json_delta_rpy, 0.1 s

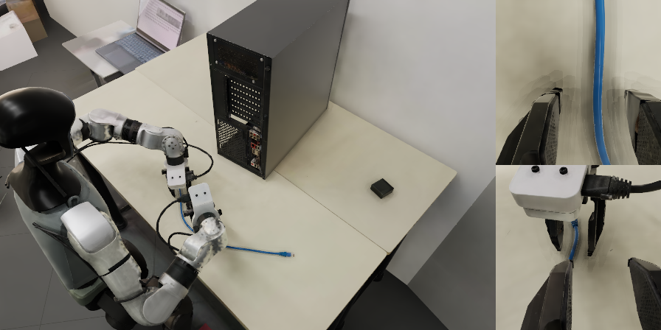R 256 -110 110, 36 87 -35, 92 -40 -4, 31. L 273 -6 23, -19 -26 -95, -82 58 0, 35. Camera -51 -612 905, 46 46 -75, 71 -71 0

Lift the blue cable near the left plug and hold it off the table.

{"right": {"grip": 0.37}, "left": {"position": {"x": 0.0, "y": -0.3, "z": -1.7}}}
